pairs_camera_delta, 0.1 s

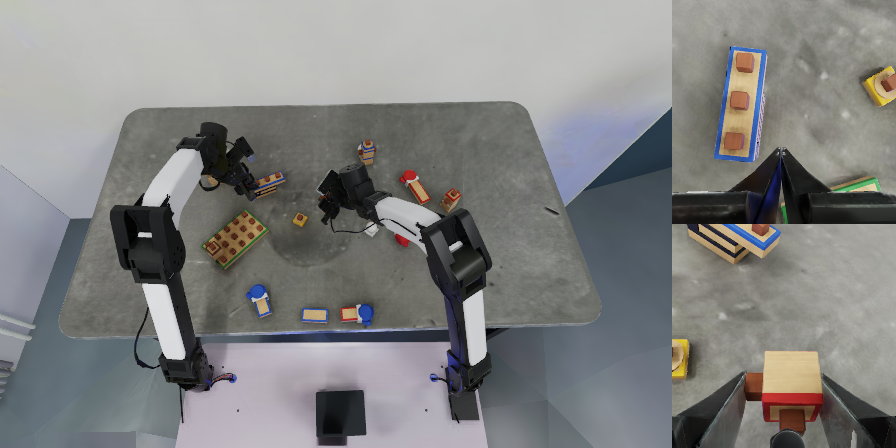R -29 -83 1017, -54 -15 83, 54 -81 21, 42. L -219 -102 996, 41 22 89, 54 73 -43, 0. Camera 918, 0 -48 -88

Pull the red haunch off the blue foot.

R: position x=+0 y=-1 z=-2 rotation rx=+0.3 ry=+0.0 rz=-0.3 grip=-42 | L: position x=+0 y=-7 z=+0 rotation rx=+0.0 ry=-0.6 rz=+0.9 grip=+13
